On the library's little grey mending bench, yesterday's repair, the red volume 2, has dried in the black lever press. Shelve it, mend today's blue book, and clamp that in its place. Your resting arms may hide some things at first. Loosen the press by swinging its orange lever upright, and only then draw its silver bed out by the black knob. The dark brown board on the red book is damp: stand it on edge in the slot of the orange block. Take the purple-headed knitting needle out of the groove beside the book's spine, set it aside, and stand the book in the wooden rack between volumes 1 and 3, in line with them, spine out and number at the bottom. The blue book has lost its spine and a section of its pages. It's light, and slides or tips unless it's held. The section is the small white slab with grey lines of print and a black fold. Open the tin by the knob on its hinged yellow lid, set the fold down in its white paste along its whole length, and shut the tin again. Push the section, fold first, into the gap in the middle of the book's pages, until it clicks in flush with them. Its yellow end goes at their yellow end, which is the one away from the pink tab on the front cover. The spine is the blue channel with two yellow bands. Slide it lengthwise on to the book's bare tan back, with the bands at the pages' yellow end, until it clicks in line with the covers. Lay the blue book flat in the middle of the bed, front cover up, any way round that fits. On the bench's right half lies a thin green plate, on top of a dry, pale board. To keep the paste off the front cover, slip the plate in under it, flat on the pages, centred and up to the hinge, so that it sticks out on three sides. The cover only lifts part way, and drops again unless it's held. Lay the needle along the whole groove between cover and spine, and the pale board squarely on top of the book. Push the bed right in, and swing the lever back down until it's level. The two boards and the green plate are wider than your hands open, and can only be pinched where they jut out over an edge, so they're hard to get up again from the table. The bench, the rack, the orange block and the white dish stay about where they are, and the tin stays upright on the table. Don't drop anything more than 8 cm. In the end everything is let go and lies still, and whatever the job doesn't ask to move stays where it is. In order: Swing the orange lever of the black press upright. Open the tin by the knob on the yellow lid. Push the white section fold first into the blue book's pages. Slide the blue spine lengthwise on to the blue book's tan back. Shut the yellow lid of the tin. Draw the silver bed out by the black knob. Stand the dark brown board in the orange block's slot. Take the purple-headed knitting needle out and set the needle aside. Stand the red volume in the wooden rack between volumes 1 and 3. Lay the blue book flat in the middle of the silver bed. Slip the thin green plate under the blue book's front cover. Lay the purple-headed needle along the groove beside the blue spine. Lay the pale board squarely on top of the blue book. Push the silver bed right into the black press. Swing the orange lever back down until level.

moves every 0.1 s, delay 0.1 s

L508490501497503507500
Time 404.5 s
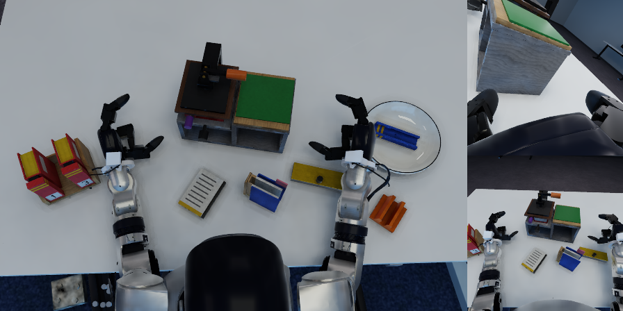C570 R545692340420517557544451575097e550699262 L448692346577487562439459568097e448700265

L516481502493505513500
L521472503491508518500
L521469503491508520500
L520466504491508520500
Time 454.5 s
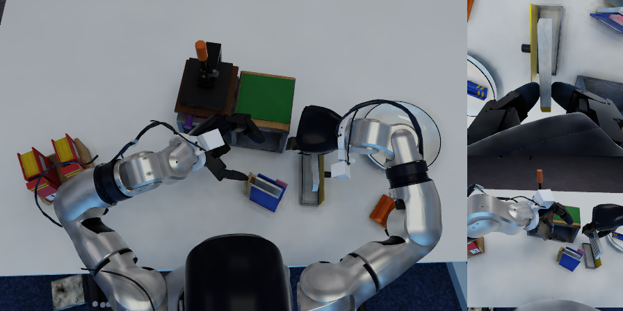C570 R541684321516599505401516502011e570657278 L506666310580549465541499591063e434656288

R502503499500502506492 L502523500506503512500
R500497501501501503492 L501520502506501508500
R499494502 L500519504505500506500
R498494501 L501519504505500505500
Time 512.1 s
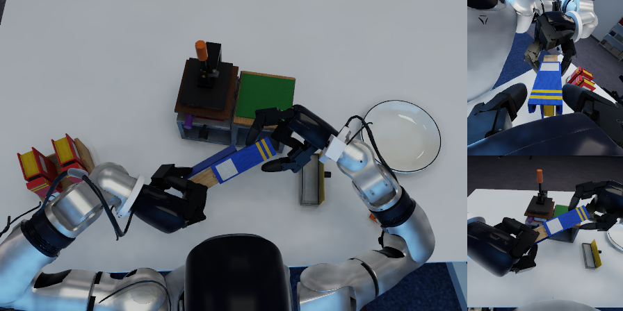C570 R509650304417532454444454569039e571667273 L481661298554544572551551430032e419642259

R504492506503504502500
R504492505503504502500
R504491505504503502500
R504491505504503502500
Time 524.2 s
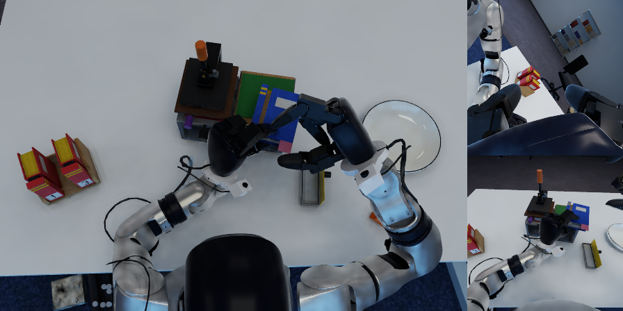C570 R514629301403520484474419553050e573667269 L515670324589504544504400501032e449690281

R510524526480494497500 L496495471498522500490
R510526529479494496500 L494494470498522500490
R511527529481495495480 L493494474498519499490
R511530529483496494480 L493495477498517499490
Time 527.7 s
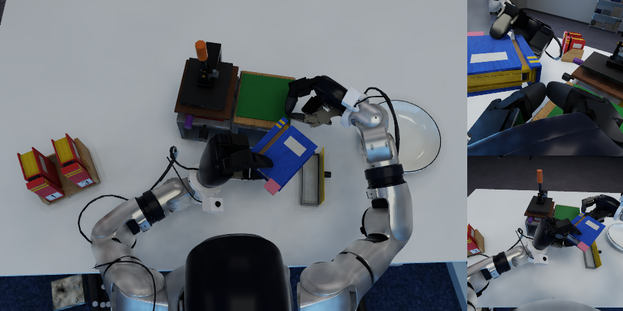C570 R525669331412522459455484588000e565670281 L513667307600504502504400502032e440685280

R497498499
R497498498
R497498499
R497498499
R497498499
R498498499
R498498499
R498498498
R498498499
R496497497
R494496494501499499500
R492495493
R493495493501499499500
R494495495
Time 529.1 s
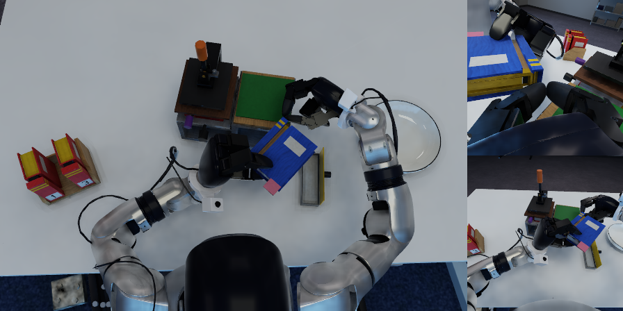C570 R523669330412524458454484587000e566670281 L513667307600504502504400502032e440685280

R496496495
R497496496
R497496496
R497496496
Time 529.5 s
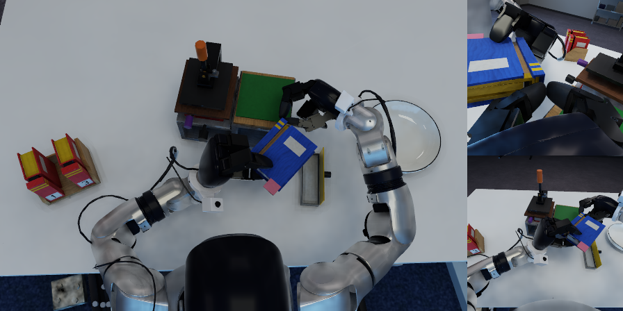C570 R522669328413525458453485587000e566670280 L513667307600504502504400502032e440685280

R496496496
R496496496
R497496497
R498496497
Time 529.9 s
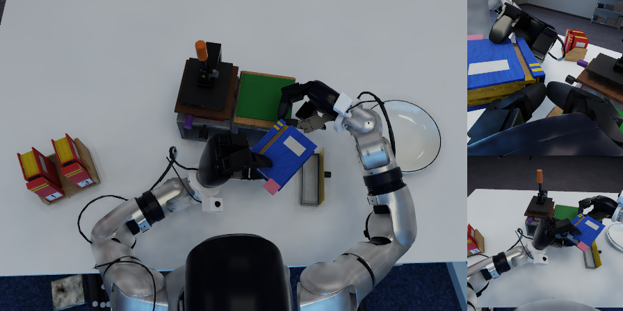C570 R521669328412525459454485588000e566670279 L512667307600504502504400502032e440685280

R498496497
R498496497
R498496497
R498496497
R498496497
R498496498
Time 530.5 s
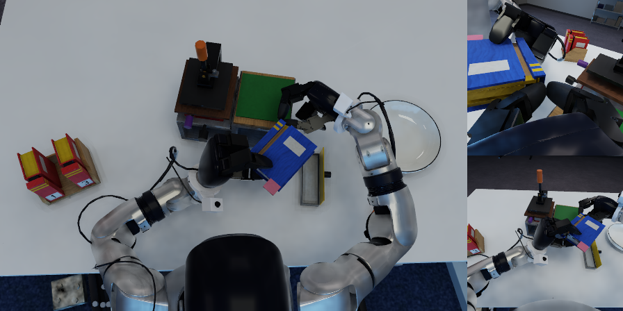C570 R521669328412525459454484588000e567670279 L512667307600504502504400502032e440685280

R498497498
R498497498
R498497498
R498497498
R498497498
R498497498
R498497498
R499498499
R499498499
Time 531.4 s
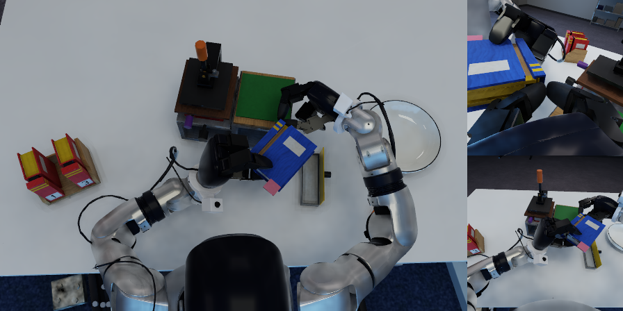C570 R521669327412524459454484588000e567670279 L512667306600503501503400501032e440686280

R499498499
R499498499
R499498499
R499498499
R499498499
R499498499
hold
R501499501
R502499502
R504499504
R505500506
R506502507
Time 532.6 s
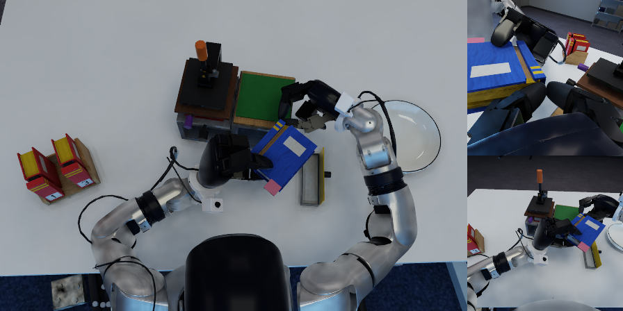C570 R521667327413524457453483587000e566670280 L513667307600504501504400502032e440686280

R508503509
R509504510499502498500
R507506509499503498500
R506509506498503497500 L499499498
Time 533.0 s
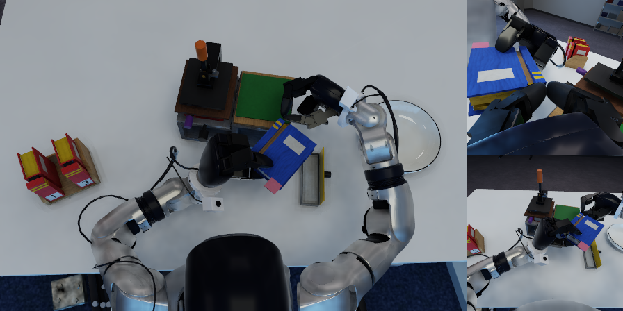C570 R522666329413522455451481585000e565669281 L513667307600505503505400502032e440686280

R504508504498503497500 L499499499
R504508504498503497500
R504508504498503497500
R504508504498503497500
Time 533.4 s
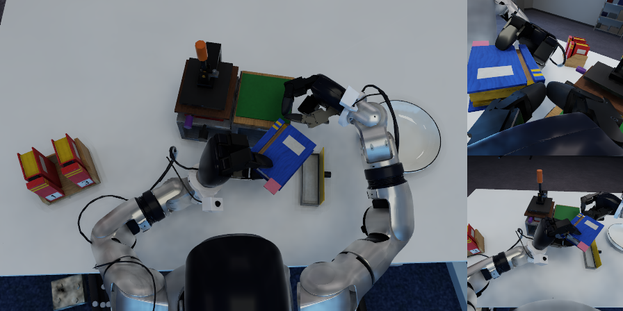C570 R523666329413523455451481585000e565669281 L513667307600505502505400502032e440686280

R504507504498503497500
R504507505498503498500
R504507505498504498500
R504507505498504498500
R503507504498503497500
R503507504498503497500
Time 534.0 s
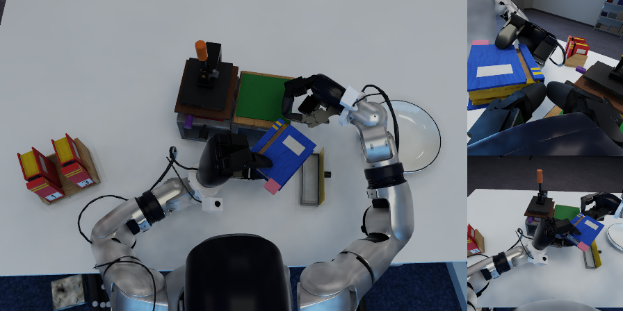C570 R523666329413523455451481585000e565669282 L512667307600504502504400502032e440685281

R503507504498503497500
R503507504498503497500
R503507504498503498500
R512508512498504498520 L500500499506502505490
R521509520497504498520 L499500499513503510490
R519509518497504497517 L499502499517504514490
R513511511497504497512 L499503498518504515490
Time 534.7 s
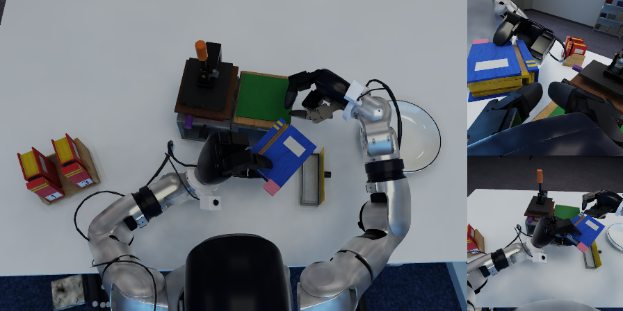C570 R525666332413522456452481585008e564668283 L512667307599511500511401492032e439683282

R506511504497503497509 L499503499518503514490
R503508503498503497507 L499503499517503514490
R503508503498503497506 L499503500517503514490
R503508503498503497506 L498503501517503514490
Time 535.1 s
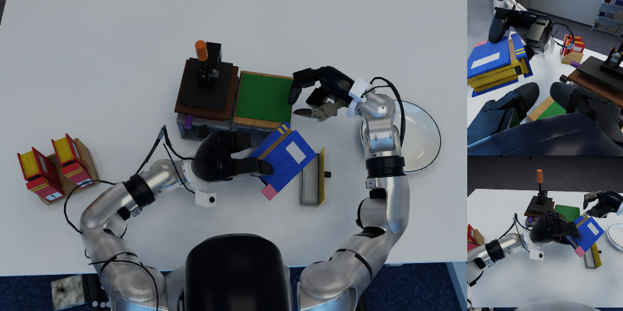C570 R527666333413522456452481586013e563668284 L512668306596529499527408470032e437676285

R504508504497503497505 L498503501518503514490
R504508503497503497505 L498503501518503514490
R504509503497503498505 L498502501518503514490
R503508503498503498505 L498502502517503514490
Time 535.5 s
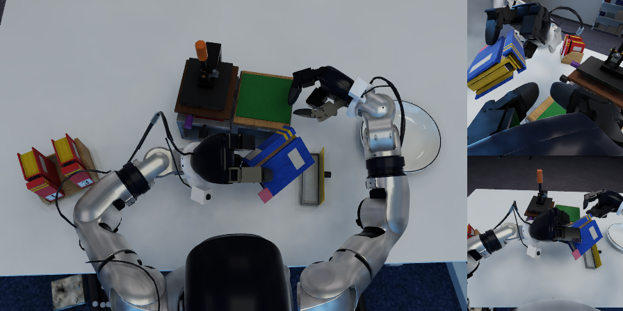C570 R527666333413522456452481586013e563667285 L511669305589545502540423450032e436670288

R507504499491500497505 L498502502517502514490
R511500494485497497505 L498502502517502514490
R513499490479498497513 L498502502516502513490
R512501487476500497513 L498501501515502512490
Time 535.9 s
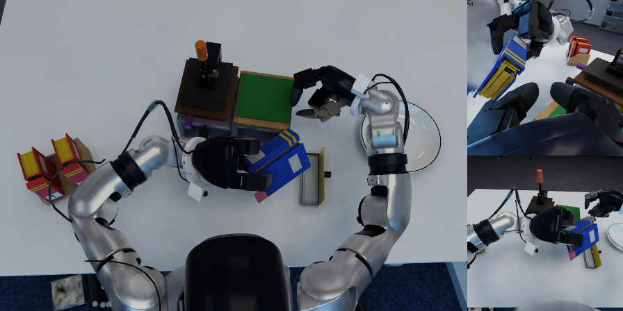C570 R528664332415520451448489585014e563665285 L511670304580560508549444434032e436663289

R508501484475501498521 L498501502512501509490
R505501483476501498519 L499500503509500506490
R504501483476502498526 L500499503505500503490
R503501484478503498522 L500498504503499501490
